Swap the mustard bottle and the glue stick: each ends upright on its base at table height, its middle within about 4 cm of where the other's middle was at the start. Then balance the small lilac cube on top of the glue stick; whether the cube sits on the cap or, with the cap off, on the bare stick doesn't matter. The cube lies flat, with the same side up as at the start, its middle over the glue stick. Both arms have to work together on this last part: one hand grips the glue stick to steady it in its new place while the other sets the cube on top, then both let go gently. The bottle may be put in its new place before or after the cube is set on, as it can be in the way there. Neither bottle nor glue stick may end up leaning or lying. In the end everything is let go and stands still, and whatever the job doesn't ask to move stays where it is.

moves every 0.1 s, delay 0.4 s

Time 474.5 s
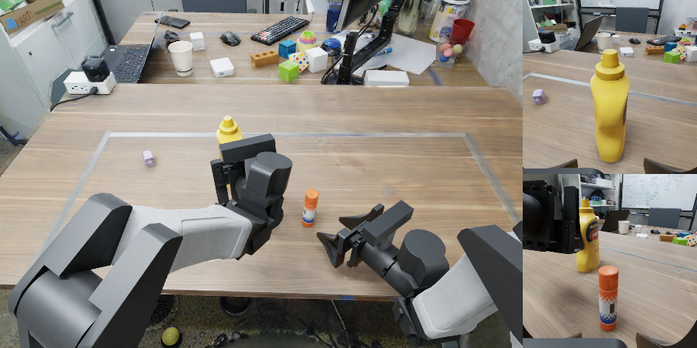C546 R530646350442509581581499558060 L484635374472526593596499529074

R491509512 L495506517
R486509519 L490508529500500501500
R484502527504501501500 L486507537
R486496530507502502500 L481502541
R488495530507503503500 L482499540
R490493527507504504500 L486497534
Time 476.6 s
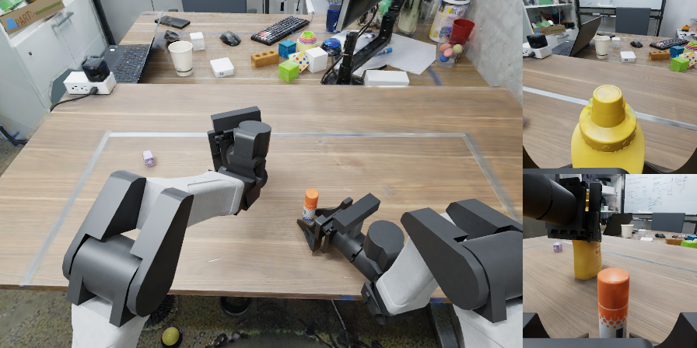C546 R519653362441503580581500559035 L478637398472525593596499529055

R500500500500500500477
R500491500
R501482501
R505467505500503500490
R509452509502505500490
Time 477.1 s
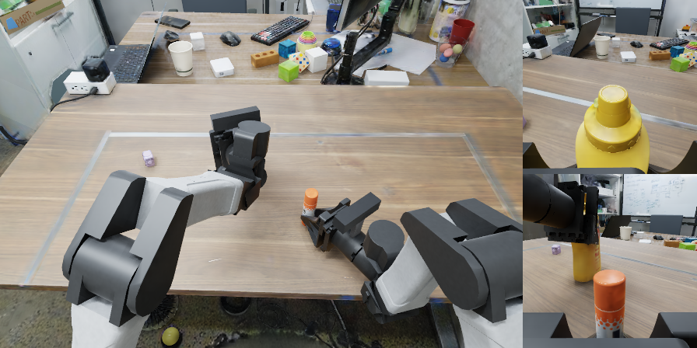C546 R519652363441502581581500559024 L478637398472525593596500529050

R510450511505505501490
R519446520506509501490 L501490498
R528449527504513501490 L503480497
R538446535505518501490 L516468488500505500490
R544439540507521501490 L529458478502508499490
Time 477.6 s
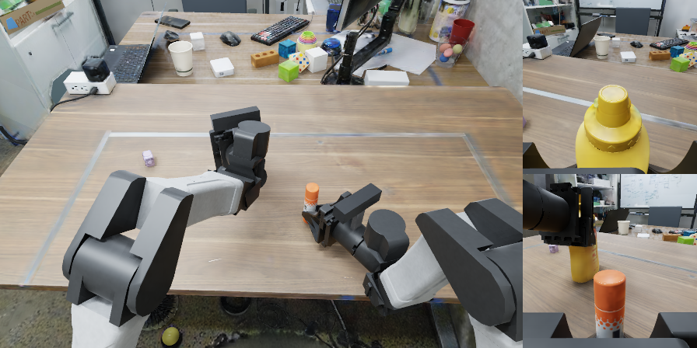C546 R520647364443507582582502557024 L478637398472525593596500529050

R541444535506520501490 L537459471503511499490
R536450529505517501490 L547461466504513498490
R534455525505516501490 L548467463504514498490
R526463518505512501490 L534472472504510498490
R526462517505512501490 L529475472503509498490
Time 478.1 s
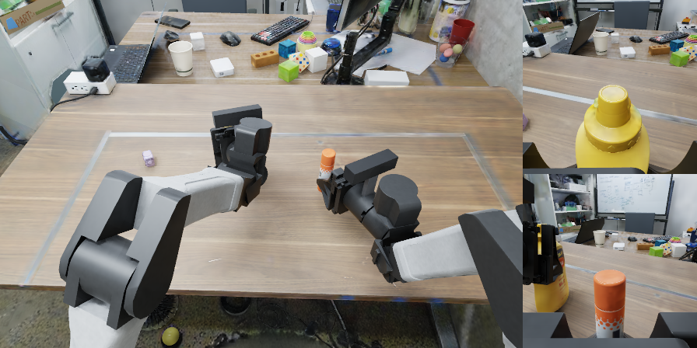C546 R529633375457507590590501543024 L480636396474529592596502526050

R526460518504512501490 L529475470503509498490
R530455521505513501490 L536474466504511498490
R525458516506511501490 L532471471505509498490
R524461514505510501490 L533472470504510498490
R523465513504510501490 L531473469504510498490
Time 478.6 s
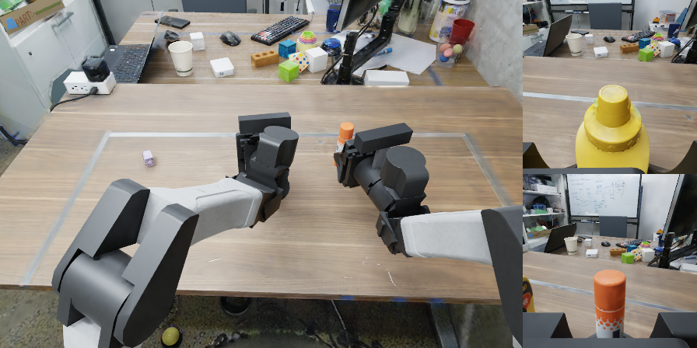C546 R538626384473507596596500527024 L494634387488529595599502512050

R526461515504511501490 L534474466504510497490
R522466511504509501490 L528474472504508497490
R522470510504509501490 L529479471503509497490
R521474510503508501490 L526483471503509497490
R520475511503508501490 L524485472503508497490
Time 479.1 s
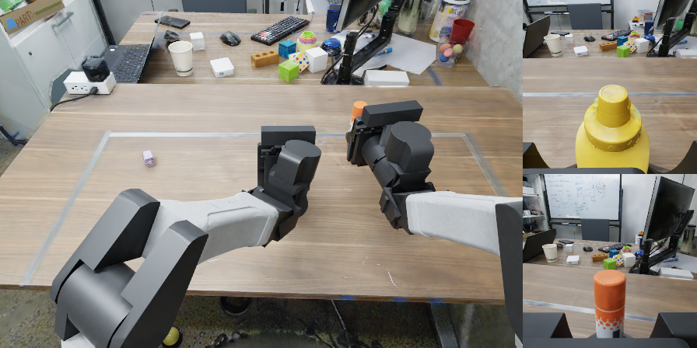C546 R545617392485506599599499515024 L507633378499529596600502500050

R519478510502507501490 L521490475503507497490
R517486508501506501490 L516492480504505497490
R514491506500505501490 L511495483503504498490
R513494505500505500490 L507499485501503499490
R511497504499504500490 L506502486
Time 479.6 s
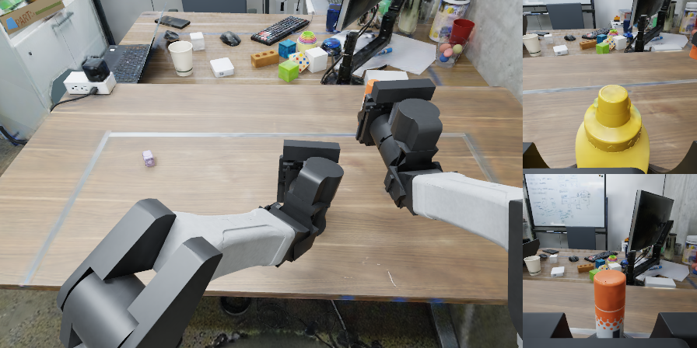C546 R550608397494503600600500506024 L518635370509529595599501490050

R509500503 L505504487
R508500502 L505506487
R507500502 L504509487
R507499501 L504512488
R507499501 L503515488
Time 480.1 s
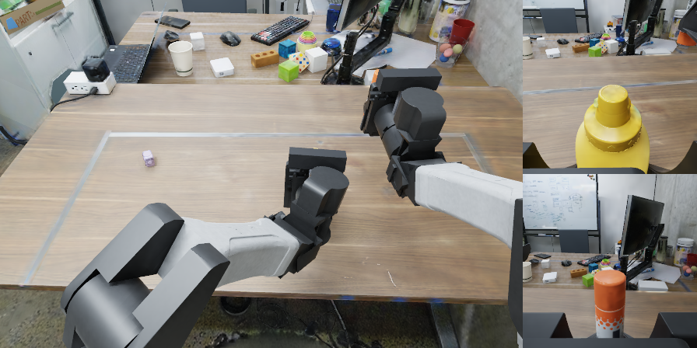C546 R552605398498502600600500502024 L521635368513525596599499487050

R506499501 L503513488499502502490
R505499501 L503510488499502502490
R502499501 L503506488
L503505488
L503505488
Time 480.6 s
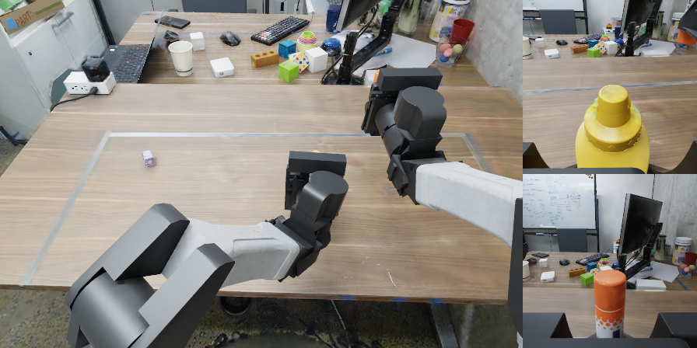C546 R553605399500503600600500500024 L521637368514524596599498486050

L503505488
L503504489
L501505491
L500504493
L499504495
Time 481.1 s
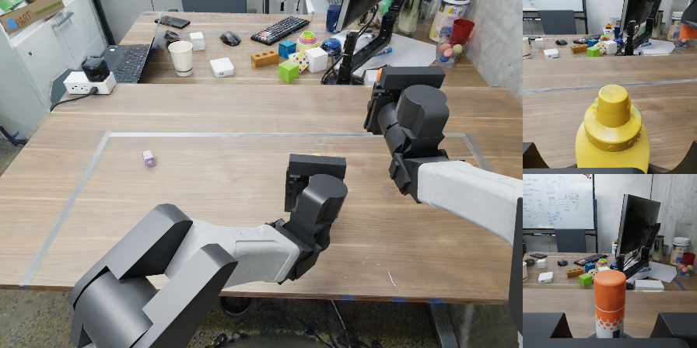C546 R554605399500503600600500500024 L521638367514524596599499486050

L499504497
L499503498
L499503499
L499503499
L499503499
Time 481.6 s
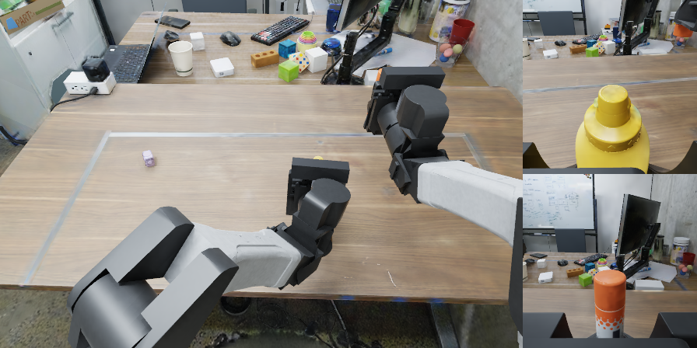C546 R554605399500503600600500500024 L522638366514523596599500485050

L500503499
L500502500
L500503500
L500503500
L500502500
L500502500
L500502500
L500502500
L500502500
L500502500
L500502500499500500526
L500502500499500500526
L500501500500500500524
L503489506504499497500
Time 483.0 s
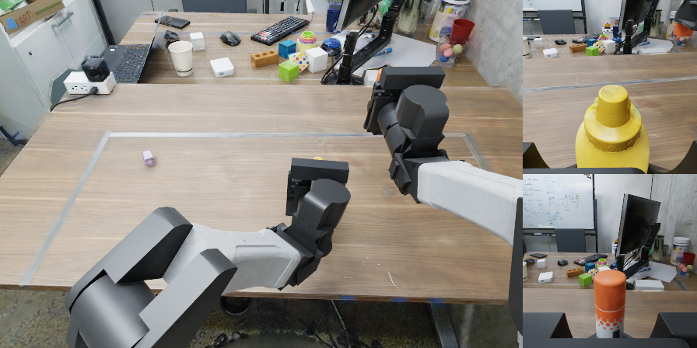C546 R554605399500503600600500500024 L522638365514524596599499485050

L504484507505499496500
L502487506503499497500
L502489505503499498500
L502489505503499498500
L500489499502499498500
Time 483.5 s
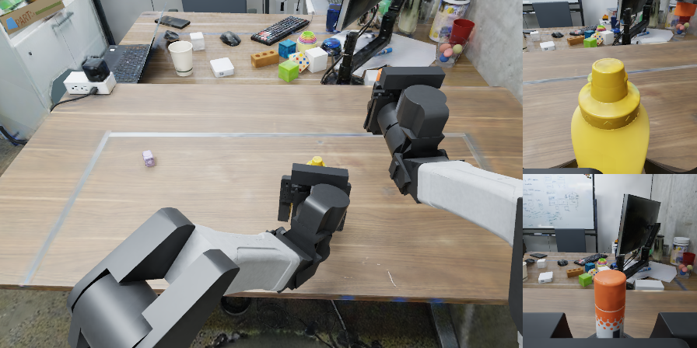C546 R554605399500503600600500500024 L521642363515528595599502484074

L499490491
L497489480
L495487470
L491484461
L489479458502498497500
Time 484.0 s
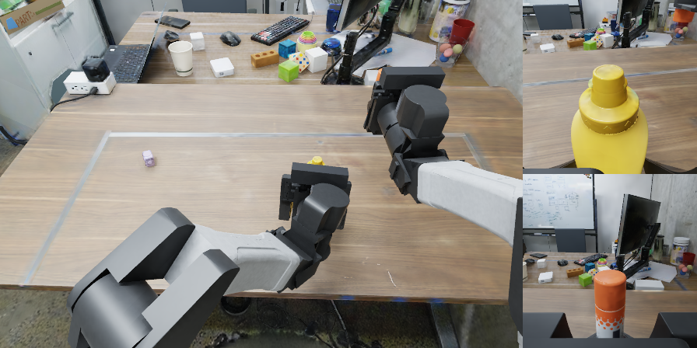C546 R554605399500503600600500500024 L522641364516527595599501484074

L488480467502497497500
L475482478501494497500
L461486486500492498500
L461489490499492499500
L460491503499492499500
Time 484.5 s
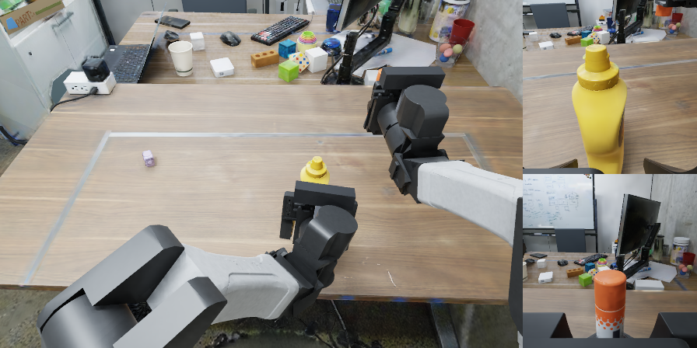C546 R554605399500503600600500500024 L522640352517528594598502482074

L456492515499491499500
L449496522498490500500
R493500499500499500490 L450496522497492499500
R486499498500498500490 L454496520497494499500
R480498498501497500490 L456494519497494499500
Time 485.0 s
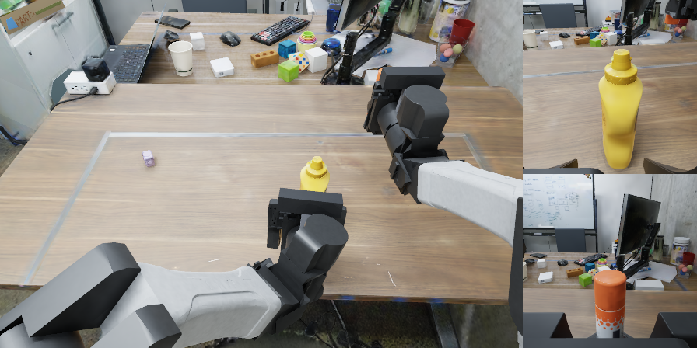C546 R554605399500503600600500500024 L516636345514528595599500485074

R470496497501496500490 L457494518497495499500
R461495496500494500490 L458492519498495498500
R457493496500494500490 L459488521499495498500
R457492496501495501490 L461486522499495498482
R457492496501495501490 L463483525500495498482
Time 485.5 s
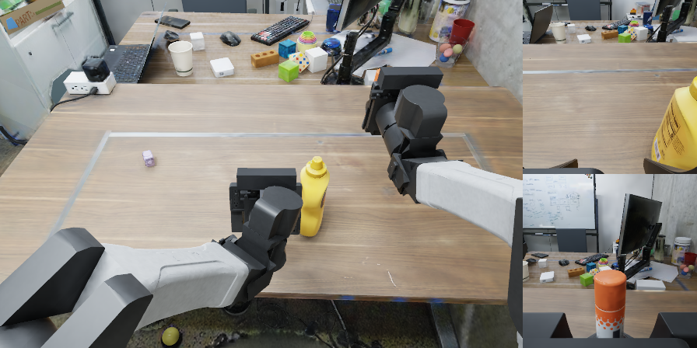C546 R552605399499503600600500501024 L495638356500533594600502500074

R456494496501495500490 L464479528501495497494
R470498497 L476481521502497498508
R470499497500497500490 L474487519501497499500
R467498496499497500490 L471492520499497499500
R460496496500496500490 L463493525498496499500
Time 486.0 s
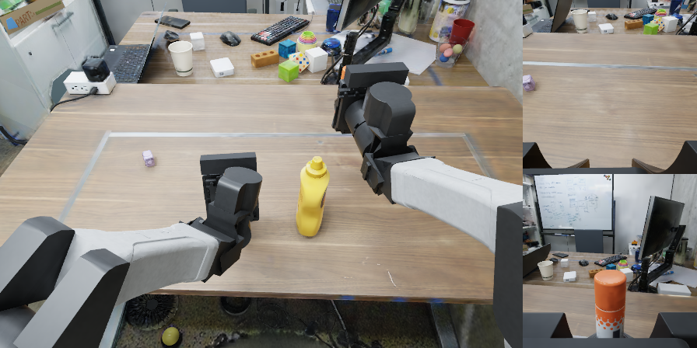C546 R534602397489502599599500511024 L479639364491539592600501510053

R468496496501497500490 L471495520499496500500
R467497496500497500490 L472498519498497500500
R466499497500497500490 L470499520497496500500
R461498497500496500490 L465498524497496500500
R469499496500497500490 L470496519499496500500
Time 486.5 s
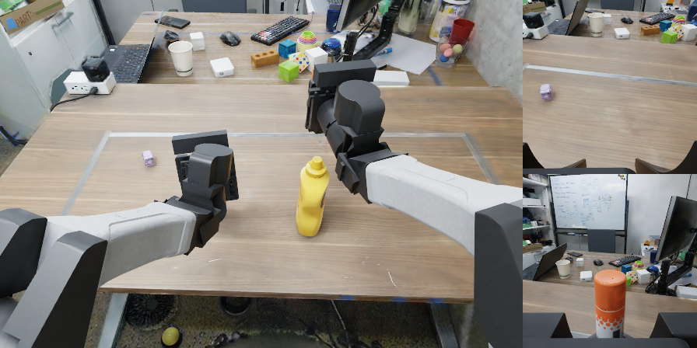C546 R520601396482502598598500518024 L467635372485539591599499517055

R467499495500496500490 L469497519499496500500
R466499496500497500490 L468498520498496500500
R460499496500496500490 L463499524497495499500
R468500495500497500490 L469498517498496500500
R467506496500496500490 L469497518499496500500
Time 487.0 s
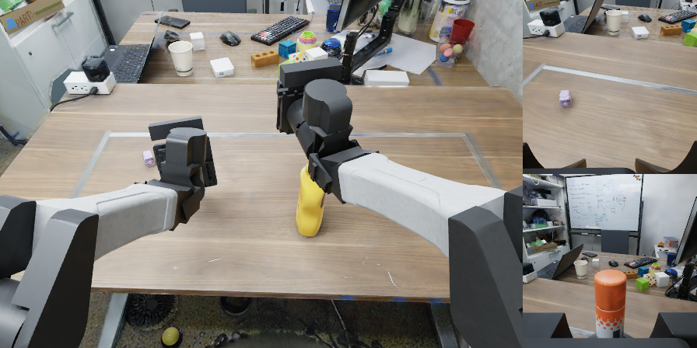C546 R507600395476502597597500524024 L456635379479542588597499523055

R467510498500497500490 L468497520498496500500
R462515498500496500490 L463498524497495499500
R462525497500496500490 L460501523498495499500
R466531498500496500490 L463504522499495499500
R472535500 L468507521498496499500
